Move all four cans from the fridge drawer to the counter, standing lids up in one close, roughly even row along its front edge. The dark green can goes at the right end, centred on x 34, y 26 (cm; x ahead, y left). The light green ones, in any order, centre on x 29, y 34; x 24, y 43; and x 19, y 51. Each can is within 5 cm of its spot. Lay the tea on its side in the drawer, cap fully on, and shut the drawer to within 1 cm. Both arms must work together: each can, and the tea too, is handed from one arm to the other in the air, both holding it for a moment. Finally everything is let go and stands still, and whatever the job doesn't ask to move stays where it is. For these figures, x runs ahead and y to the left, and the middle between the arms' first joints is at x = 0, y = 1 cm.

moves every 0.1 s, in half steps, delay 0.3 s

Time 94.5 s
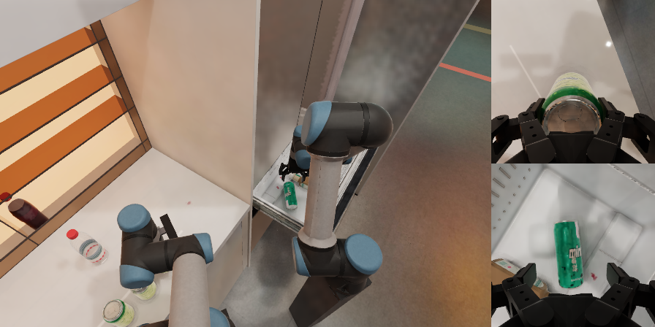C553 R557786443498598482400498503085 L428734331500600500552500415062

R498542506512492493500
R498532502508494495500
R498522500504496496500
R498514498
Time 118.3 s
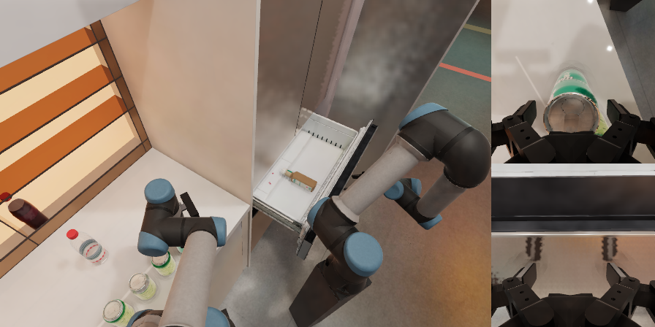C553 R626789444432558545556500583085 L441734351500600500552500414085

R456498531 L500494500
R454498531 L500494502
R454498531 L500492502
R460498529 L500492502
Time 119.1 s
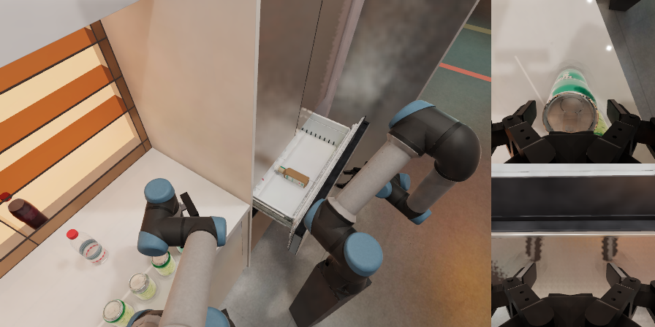C553 R616789450432558545556500583085 L441733351500600499552499414085

R454498531 L500452502
R454498531 L500452502500500504500
R454498531 L500450500
R460498527 L500456500
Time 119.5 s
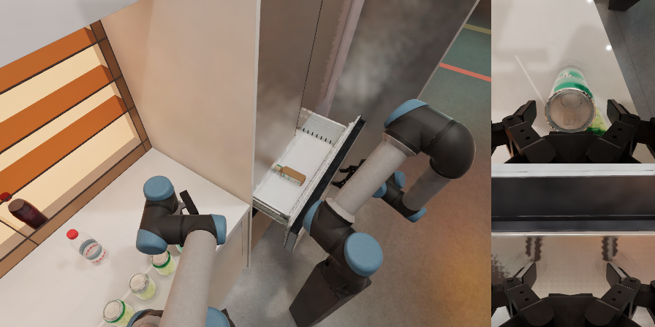C553 R612789454432558545556500583085 L441730351500600499552499414085

R460498527 L502460498498500506500
R460498527 L502464498495500508500
R458498529 L502466496495500510500
R456498529 L504468496493500513500
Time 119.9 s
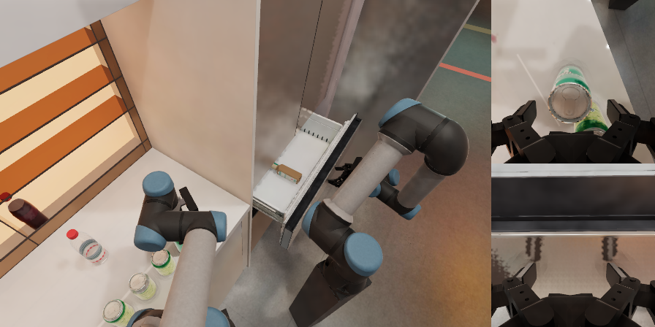C553 R607789457432558545556500583085 L441724350498600499552500414085

R454498531 L504468494493500513500
R454498531 L504468494493500513500
R454498531 L504468494493500514500
R460498529 L502470496493500513500
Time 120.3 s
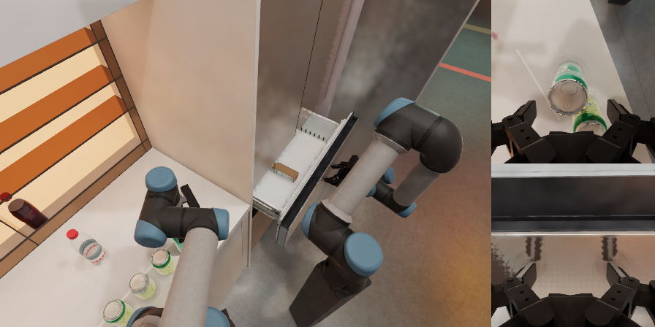C553 R602789460432558545556500583085 L441721350495600496552500414085

R460498529 L502472494493500513500
R460498529 L504472494493500513500
R458498529 L503472492493500513500
R456498529 L503472492493500513500
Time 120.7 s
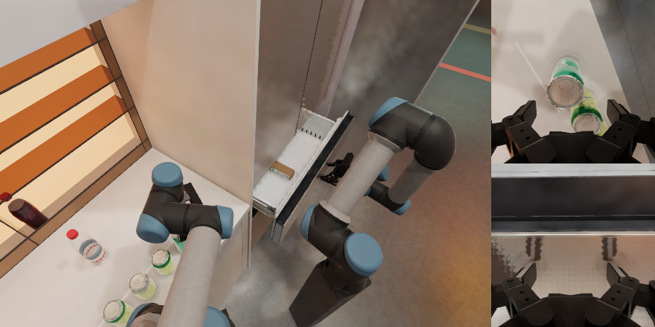C553 R598789463432558545556500583085 L442717349489599493552499414085

R456498531 L505472492493500514500
R454498531 L505472492493500514500
R454498531 L505472490493500514500
R458498529 L503474492495500512500
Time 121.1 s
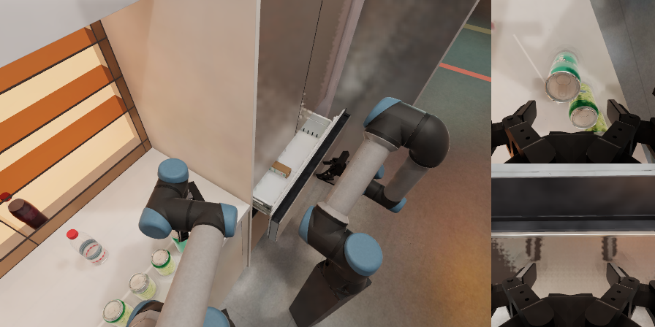C553 R593789466432558545556500583085 L442715348484598489552499414085

R458498529 L503474492495500512500
R458498529 L503474492495500512500
R458498529 L505472492495500512500
R456498529 L505472490493500513500
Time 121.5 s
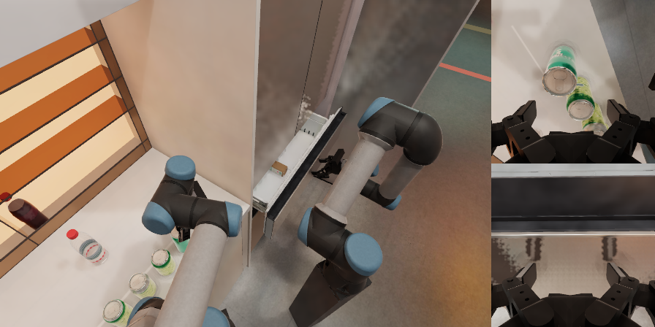C553 R588789469432558545556500583085 L443712346478597486552499414085

R456498531 L505472490493500513500
R454498531 L505472490493500513500
R454498531 L505472490493500514500
R458498529 L503474492495500512500
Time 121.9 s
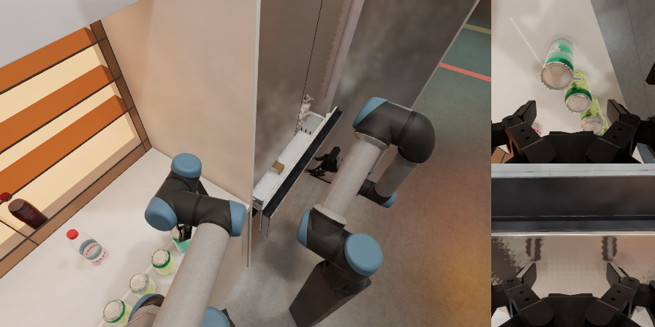C553 R584789472432558545556500583085 L443709345474595484552500414085

R460498527 L505472492495500512500
R460498527 L505472490493500513500
R458500529 L505470490493500513500
R456500529 L505470490493500513500
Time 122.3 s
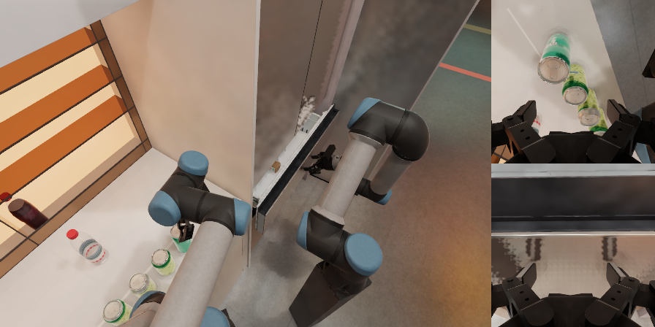C553 R579789476432558545556500583085 L444706344468593481552500414085

R454500531 L505470490493500513500
R454498531 L505470490493500514500
R456498529 L505470490493500514500
R460498527 L505472490493500513500
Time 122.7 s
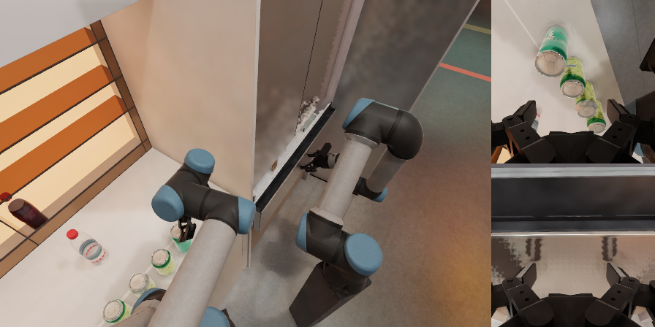C553 R574789479432558546556500583085 L444703342464590478552500414085

R462500527 L503478492495500508500
R464500524 L504486496496500506500
R465500522 L502490498
R469498520 L502494500
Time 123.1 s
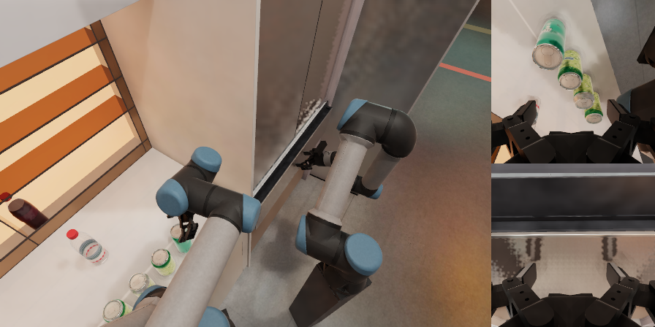C553 R569789482432558545556500583085 L445700341459588475552500414085

R471498520 L500496502
R473498518
R475500516
R477500516
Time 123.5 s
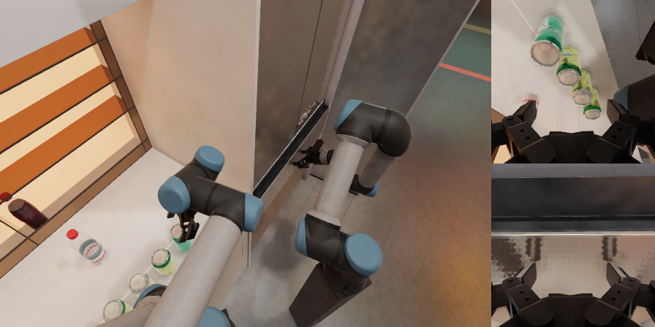C553 R566789484432558546556500583085 L445698340457586474552500414085

R479500513
R481500513
R483498511
R485498511
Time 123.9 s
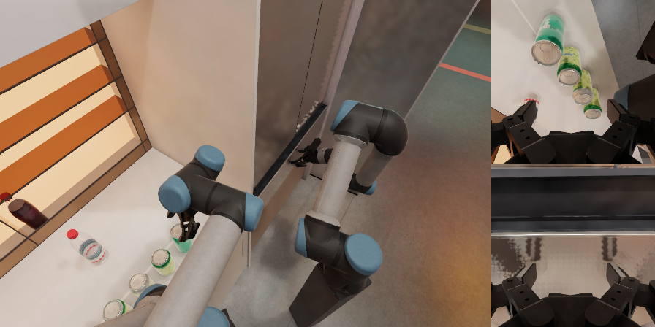C553 R563789486432558546556500583085 L445698341457586474552500414085

R485498509
R487498509
R487498509
R489500509
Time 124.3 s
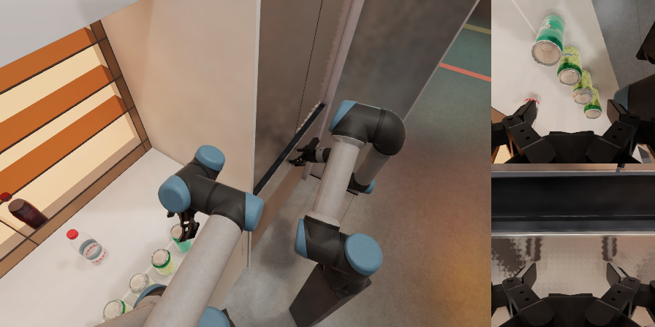C553 R562789487432558545556500583085 L445698341457586474552500414085

R489500509
R488500507
R488498507
R488498507
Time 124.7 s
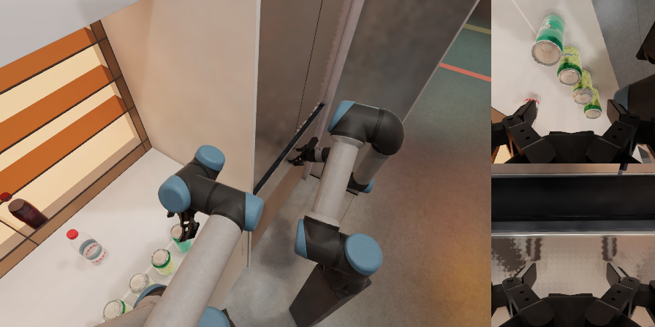C553 R560789488432558545556500583085 L445698341457586474552500414085

R488498507
R488498507
R488498507
R488500507
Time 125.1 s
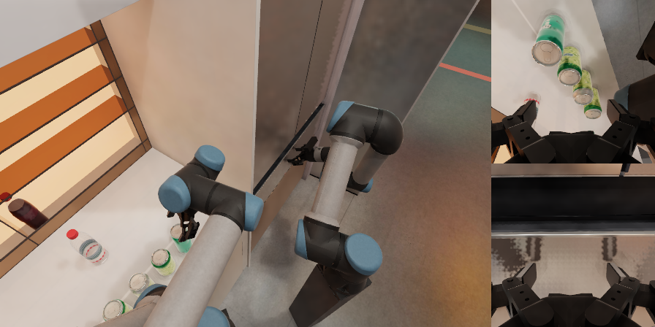C553 R560789489432558545556500583085 L445698341457586474552500414085

R490500507
R492500507
R494498504
R494498504
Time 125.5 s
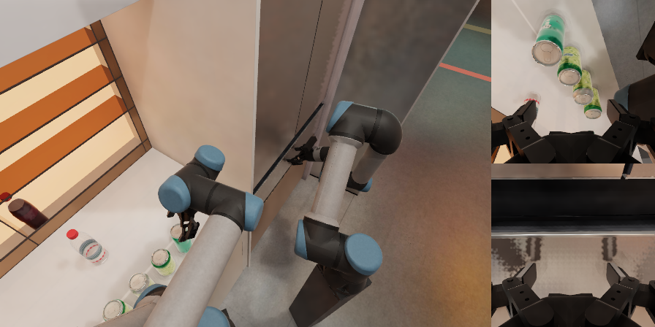C553 R559789489432558546556500583085 L445698341457586474552500414085

R494498502
R494498502
R496498502
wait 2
R498500502
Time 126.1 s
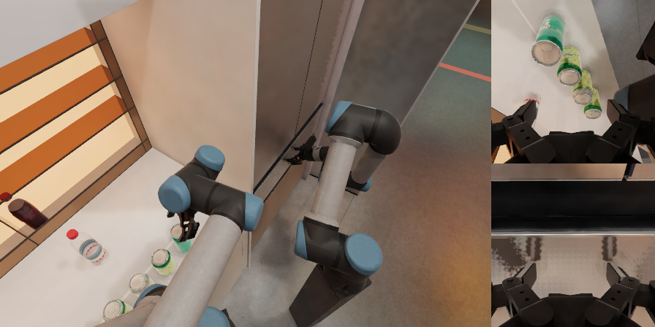C553 R558789489432558545556500583085 L445698341457586474552500414085

hold
R498500502
R496500502
R496500502
R496500502
R496500502
R496500502
R496500502
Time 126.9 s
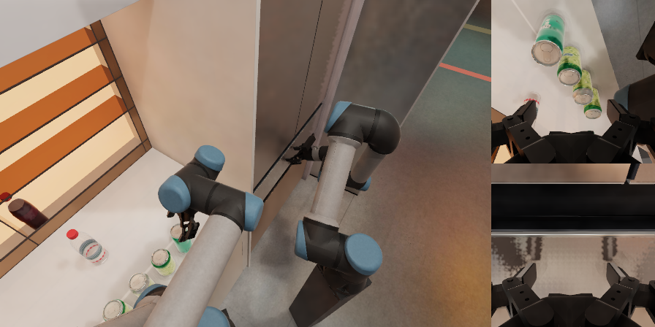C553 R557789490432558545555500583085 L445698341457586474552500414085

R500500500
hold
R502500498
R502500498
R504500496
R506500496
R508500493
R506500494
R513494489
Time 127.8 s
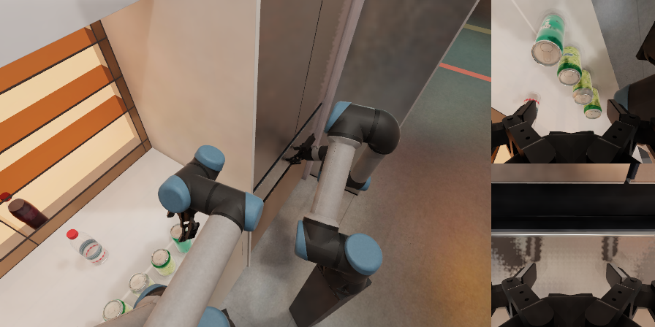C553 R557789490432558545555500583085 L445698341457586474552500414085

R521486485
R546466469
R567446457
R583432446
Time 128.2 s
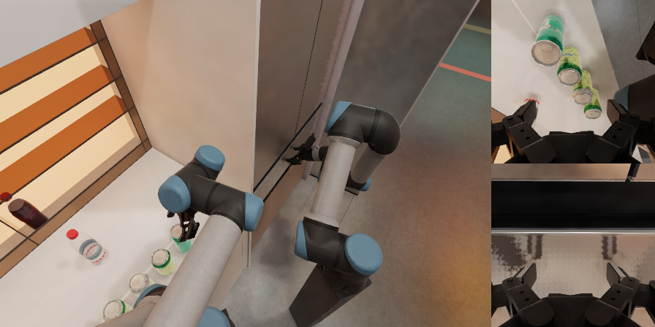C553 R558789490432558545555500583085 L445698341457586474552500414085

R590424442
R571440453
R550456467
R529474480
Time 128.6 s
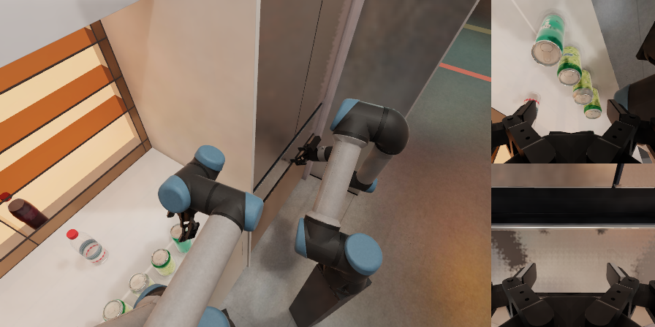C553 R564784485432558545555500583085 L445698341457586474552500414085

R517484489
R510490493
R508494495
R506494498
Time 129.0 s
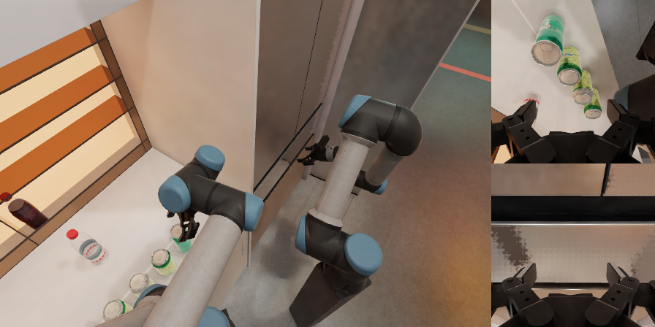C553 R571779481432558545555500583085 L445698341457586474552500414085

R502496500
R500498500
hold
hold
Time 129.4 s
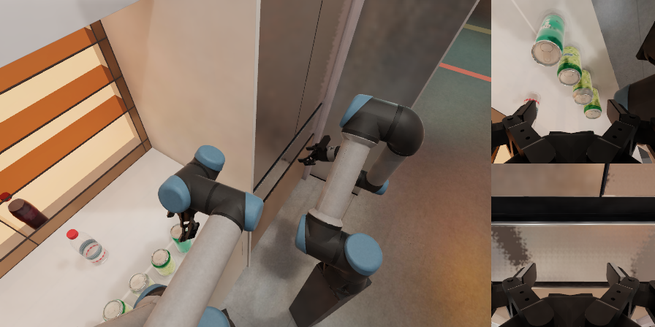C553 R572778480432558545555500583085 L445698341457586474552500414085

hold
hold
hold
hold
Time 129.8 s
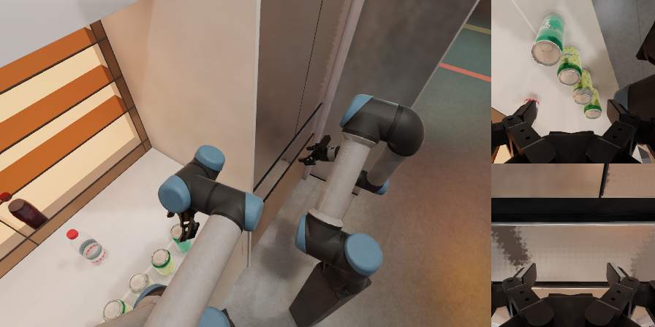C553 R572777480432558545556500583085 L445698341457586474552500414085

hold
hold
hold
hold
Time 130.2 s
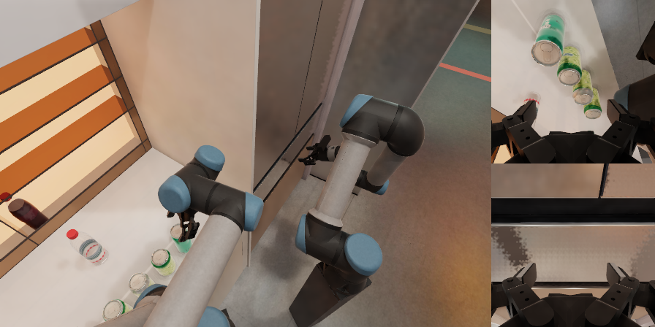C553 R572777480432558546556500583085 L445698341457586474552500414085

hold
hold
hold
hold
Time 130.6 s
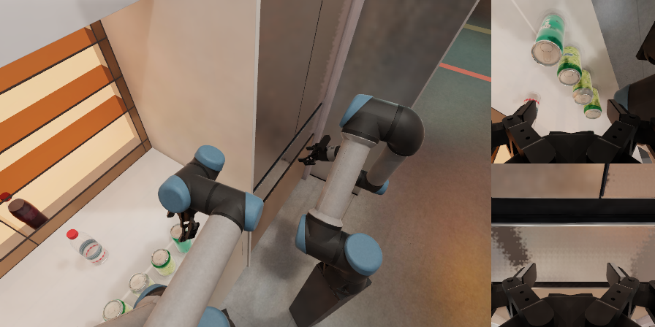C553 R571777480432558545555500583085 L445698341457586474552500414085

done
